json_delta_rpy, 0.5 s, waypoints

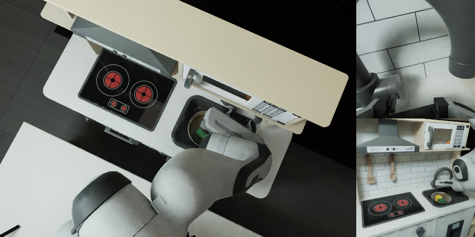R 507 -172 29, 88 0 -47, -10 -98 -19, 47. Camera 273 -68 1055, 14 6 -99, 43 -90 0

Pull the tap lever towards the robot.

{"arm": {"position": {"x": 0.5, "y": -0.1, "z": 0.4}, "rotation": {"roll": -0.2, "pitch": -0.1, "yaw": -0.1}}}
